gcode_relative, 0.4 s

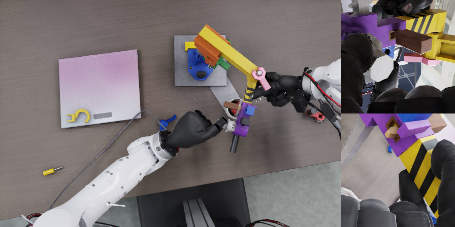R 432 -178 222, 13 99 0, -5 0 100, 23, tips 12 -124 195, 14 -161 190, -3 -123 118, 10 -123 107, 23 -120 99. L 370 -90 220, -11 -97 -22, 63 -24 74, 17, tips -17 127 194, -18 153 192, -27 122 116, -12 121 111, 6 120 104. Camera 347 50 1167, 8 -1 -100, -16 -99 0

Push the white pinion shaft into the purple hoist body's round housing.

T1 G91 G1 X0.0 Y0.0 Z0.0 A0.0 B0.0 C0.0 S0.0
T2 G91 G1 X-2.0 Y-4.6 Z0.2 A0.0 B0.0 C0.0 S0.0
